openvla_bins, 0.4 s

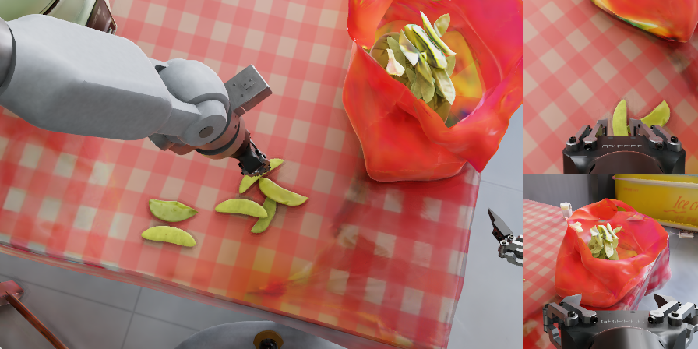R 351 33 868, -22 -60 77, 96 -25 8, 102. L -1 -22 1034, 30 21 93, 54 77 -35, 31. Camera 1021, 0 -27 -96

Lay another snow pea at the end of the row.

128 128 128 128 128 128 255 131 129 135 128 128 128 77
